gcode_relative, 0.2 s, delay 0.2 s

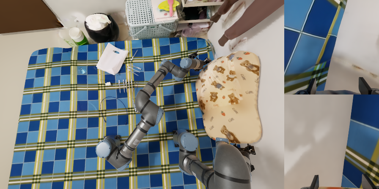R -58 -720 108, 46 -58 -67, -2 75 -66, 71. L 604 -583 110, 15 -80 -58, 30 -52 80, 71. Camera 153 -23 1144, 23 2 -97, -8 -100 -4

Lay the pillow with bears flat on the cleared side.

T1 G91 G1 X1.3 Y4.4 Z15.5 A0.6 B0.5 C1.6 S70.0
T2 G91 G1 X-2.9 Y22.4 Z13.6 A0.4 B0.2 C1.4 S70.2
